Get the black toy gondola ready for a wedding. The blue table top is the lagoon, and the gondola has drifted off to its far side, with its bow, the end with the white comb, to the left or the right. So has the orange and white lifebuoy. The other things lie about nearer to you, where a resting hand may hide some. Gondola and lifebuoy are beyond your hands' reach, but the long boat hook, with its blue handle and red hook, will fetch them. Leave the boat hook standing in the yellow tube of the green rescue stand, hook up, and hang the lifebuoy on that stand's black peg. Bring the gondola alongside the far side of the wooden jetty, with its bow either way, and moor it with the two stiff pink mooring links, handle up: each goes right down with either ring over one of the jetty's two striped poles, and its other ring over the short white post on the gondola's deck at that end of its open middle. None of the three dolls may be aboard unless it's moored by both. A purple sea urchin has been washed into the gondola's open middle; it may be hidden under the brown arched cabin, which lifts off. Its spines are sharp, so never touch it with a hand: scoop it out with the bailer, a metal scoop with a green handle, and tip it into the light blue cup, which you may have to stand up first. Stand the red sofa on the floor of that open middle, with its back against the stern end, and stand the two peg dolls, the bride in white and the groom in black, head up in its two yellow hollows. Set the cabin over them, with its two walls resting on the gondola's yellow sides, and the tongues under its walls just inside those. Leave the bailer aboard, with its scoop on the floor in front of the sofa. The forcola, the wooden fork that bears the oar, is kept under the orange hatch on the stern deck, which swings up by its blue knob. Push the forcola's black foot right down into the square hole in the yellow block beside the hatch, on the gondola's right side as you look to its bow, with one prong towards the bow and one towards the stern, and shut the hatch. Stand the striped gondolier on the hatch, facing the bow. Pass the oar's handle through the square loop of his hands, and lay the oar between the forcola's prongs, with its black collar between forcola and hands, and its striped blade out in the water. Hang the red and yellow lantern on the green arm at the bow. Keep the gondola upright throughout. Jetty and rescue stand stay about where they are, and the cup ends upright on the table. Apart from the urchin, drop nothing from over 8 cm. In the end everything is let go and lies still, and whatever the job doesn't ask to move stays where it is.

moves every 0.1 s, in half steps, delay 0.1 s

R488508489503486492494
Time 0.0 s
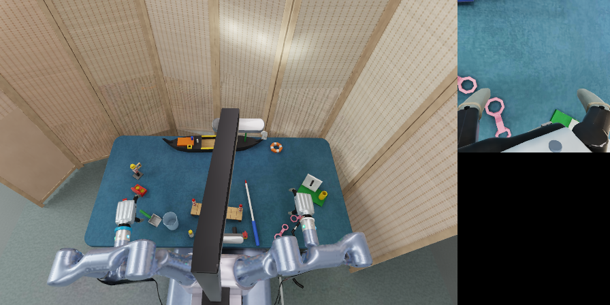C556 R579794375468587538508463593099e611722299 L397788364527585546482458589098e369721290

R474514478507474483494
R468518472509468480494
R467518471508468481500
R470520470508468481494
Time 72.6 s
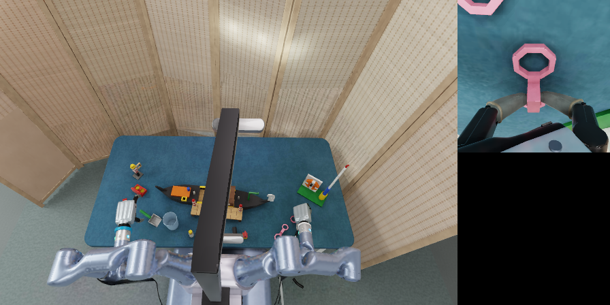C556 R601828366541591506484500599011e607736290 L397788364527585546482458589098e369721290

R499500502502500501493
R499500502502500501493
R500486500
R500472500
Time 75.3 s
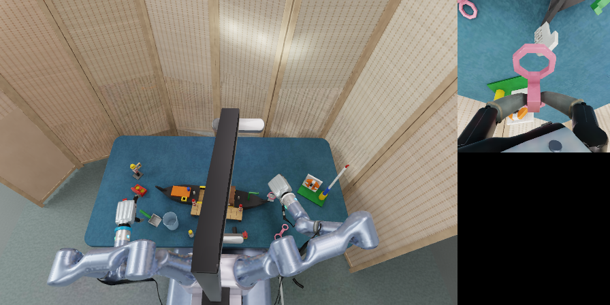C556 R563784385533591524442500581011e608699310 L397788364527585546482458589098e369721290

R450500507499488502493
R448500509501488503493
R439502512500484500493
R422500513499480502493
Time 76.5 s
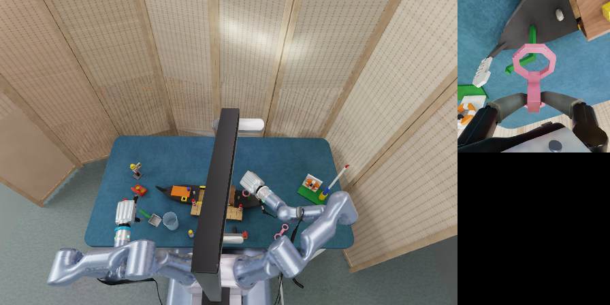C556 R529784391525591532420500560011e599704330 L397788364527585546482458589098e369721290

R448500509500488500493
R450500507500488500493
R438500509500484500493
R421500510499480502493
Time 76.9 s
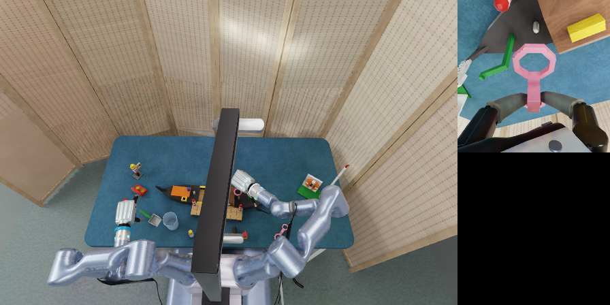C556 R517784393522591535415501552011e594704336 L397788364527585546482458589098e369721290

R448500506499488502493
R450498507500488500493
R437500511500484500493
R421500510502480501493
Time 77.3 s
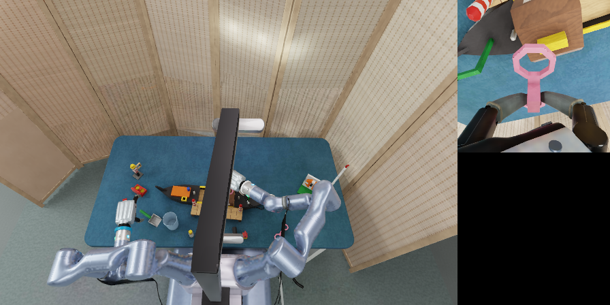C556 R506784395518591537410501543011e588705342 L397788364527585546482458589098e369721290

R449500504499488502493
R447500503499486502493e467498521
R437502508500484500493
R422502508503478499493
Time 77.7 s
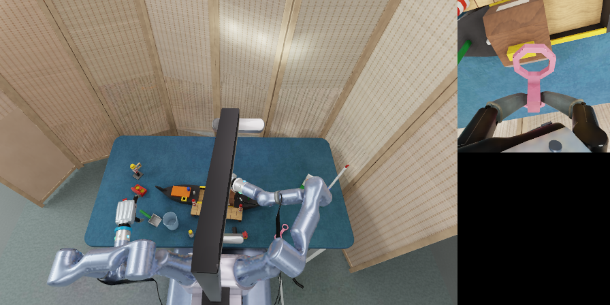C556 R495784397514592538406500534011e581706346 L397788364527585546482458589098e369721290

R450502503500486500493
R451506498500486500493
R437512497500482500493
R426514491499478502493
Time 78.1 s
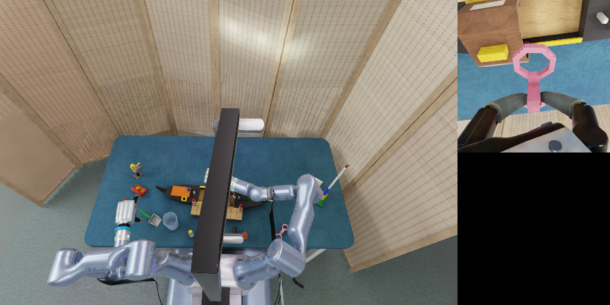C556 R484785398510591540403500523011e575709350 L397788364527585546482458589098e369721290

R428520485499476502493
R430528479500476500493
R436530477498478499493
R458520484497486501493
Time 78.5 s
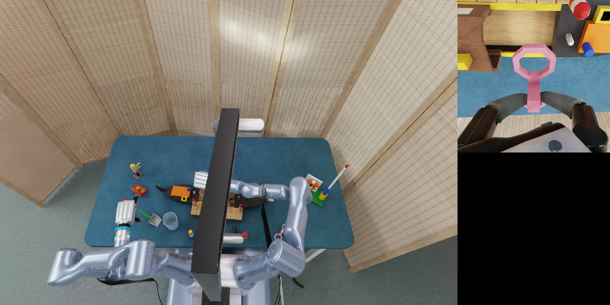C556 R470789395504591541400500508011e570719352 L397788364527585546482458589098e369721290

R466514487499488502493
R467518488500488500493
R467518485499488502493
R473514487499490502493
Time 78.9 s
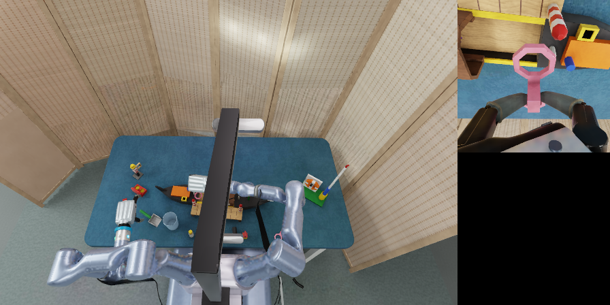C556 R463793393500591541400500498011e566727351 L397788364527585546482458589098e369721290

R481512489497494501493
R484508492500494500493
R484506494
R486506493499496502493
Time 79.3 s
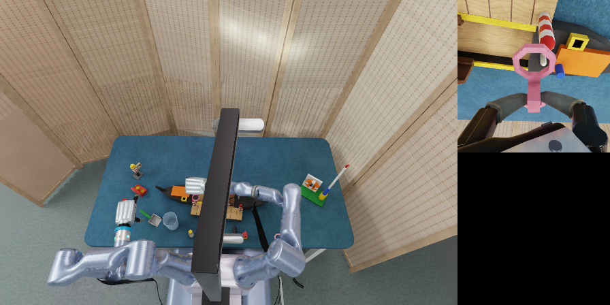C556 R460795391498591541400500494011e564732350 L397788364527585546482458589098e369721290

R487506494500496500493
R486506493499496502493
R488506497500496500493
R493504496
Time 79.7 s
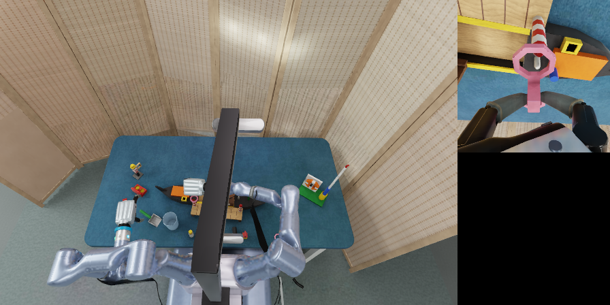C556 R458796390496591541400500491011e562735350 L397788364527585546482458589098e369721290

hold
R497498498
R496498499
hold
hold
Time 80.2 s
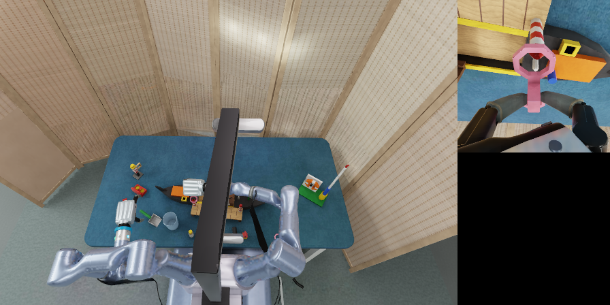C556 R457796390496591541400500491011e562736350 L397788364527585546482458589098e369721290

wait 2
R496516502500498500493
R496532507500496500493
R499546502
R498550496
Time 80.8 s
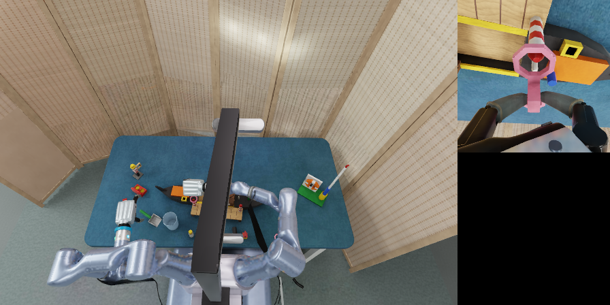C556 R457800391496591542401501489011e560740348 L397788364527585546482458589098e369721290

R497552493
R499548494
R499532494
R501526496
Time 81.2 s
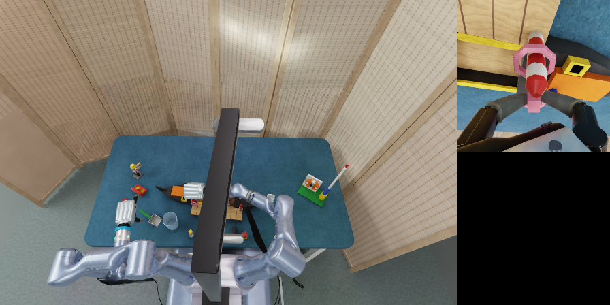C556 R457809391496591541401501489011e557748344 L397788364527585546482458589098e369721290

R499524497
R501526498
R499520497
R499514497
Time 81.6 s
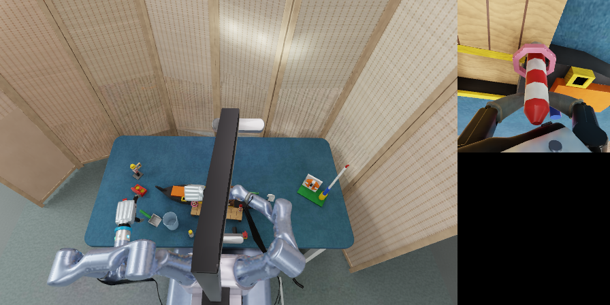C556 R457814391496591541401501489011e555751342 L397788364527585546482458589098e369721290

R499514497
R501518496
R500520493
R501522491e494500501
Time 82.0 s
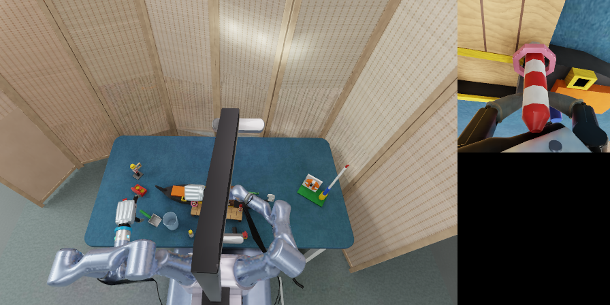C556 R456815392495591541401499490011e554753341 L397788364527585546482458589098e369721290

R500500500500500500493
R500500500500500500493
R500490500
R500492500
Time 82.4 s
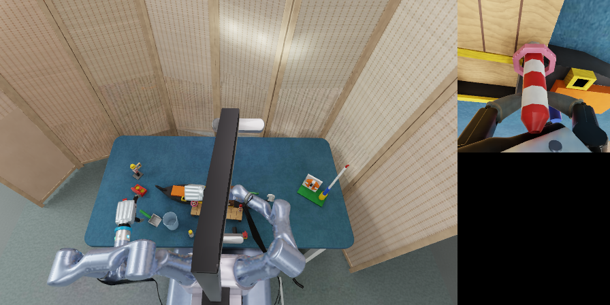C556 R456815392495591541401499490011e554752341 L397788364527585546482458589098e369721290

R502494501
hold
hold
hold
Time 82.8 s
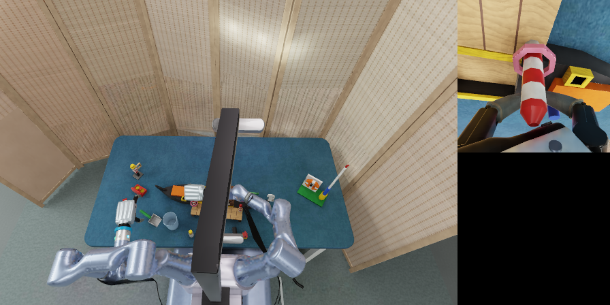C556 R456814392494591541401499489011e554751342 L397788364527585546482458589098e369721290

hold
R503496499487500498493
R504494498474498495493
R502494501473498494493
R500498500474498495493
R498504499482498498493
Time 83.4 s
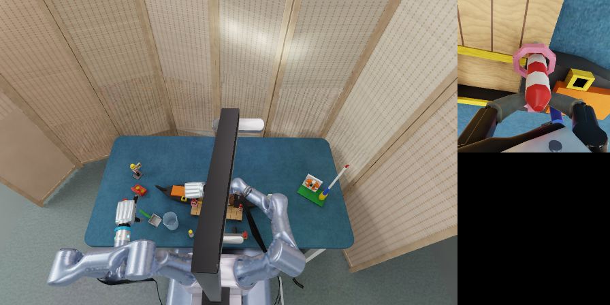C556 R457814391497597525401500489011e550746346 L397788364527585546482458589098e369721290

R498506499488498499493
R496510495493500500493
R495510497
R495506497
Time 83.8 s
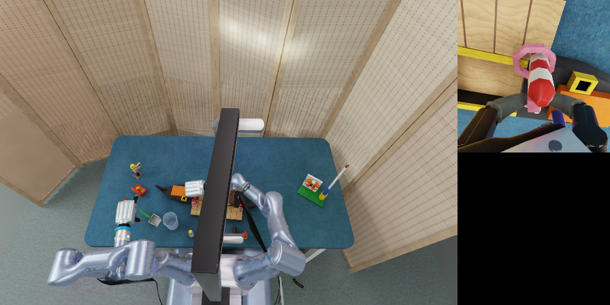C556 R457815392498598518401500489011e545745347 L397788364527585546482458589098e369721290

R495502497
R496502495
R496502495
R496502495
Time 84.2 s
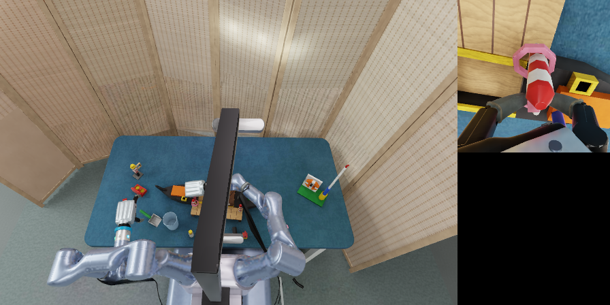C556 R457816392498598518401500490011e545745347 L397788364527585546482458589098e369721290

R496502495
R496502495
R498502496
R498500496
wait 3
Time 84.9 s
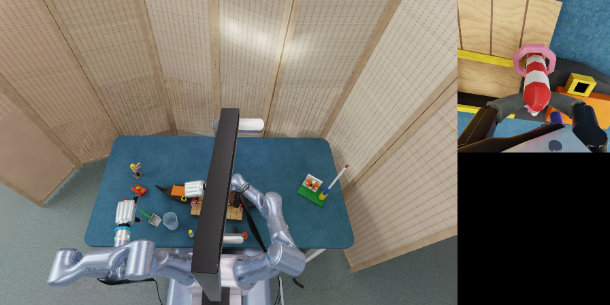C556 R457816391498598518401500489011e544745347 L397788364527585546482458589098e369721290

hold
R500498500500498500519
R500494500500498500519
R501476498500500500514
R500460500
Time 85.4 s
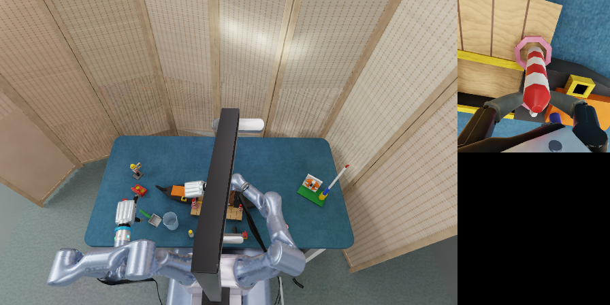C556 R456815390498599517401500488019e545744347 L397788364527585546482458589098e369721290

R510442507
R517430507502502501500
R542440513500506500513
R564458519497510498513
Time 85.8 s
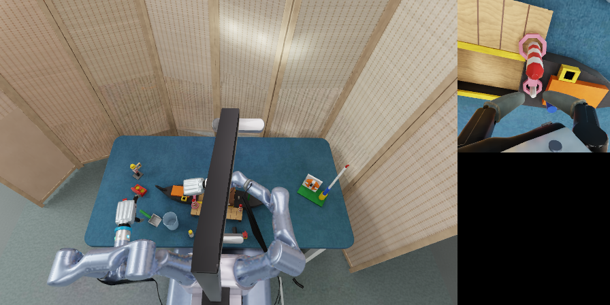C556 R458804389497599516401499489022e553738350 L397788364527585546482458589098e369721290

R569470522497512498508
R566470520496510499513
R570472518493510500512
R572472519493512500508
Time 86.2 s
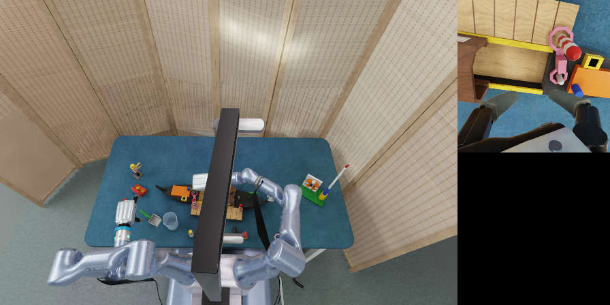C556 R470797391499599512400499496036e565733350 L397788364527585546482458589098e369721290

R571472516493512500513
R571472516493510500512
R567474516494510498508
R543480512497508501500
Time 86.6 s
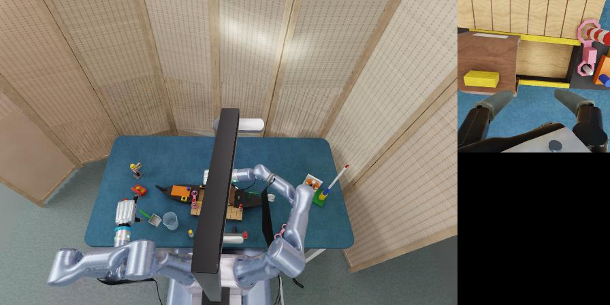C556 R484793394500600506400500503048e574728348 L397788364527585546482458589098e369721290

R533484508497506501512
R533484508497506501512
R534484511497506501508
R528486509
